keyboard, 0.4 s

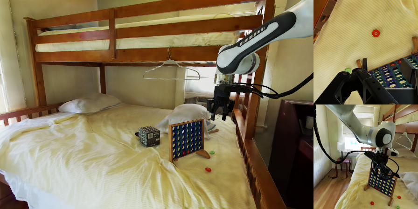R 313 222 734, -4 100 -2, -98 -5 -17, 57. Camera 522, 0 21 98, 100 -2 0

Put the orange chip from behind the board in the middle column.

> d25 f28 w38 k5 e9 j3 x1
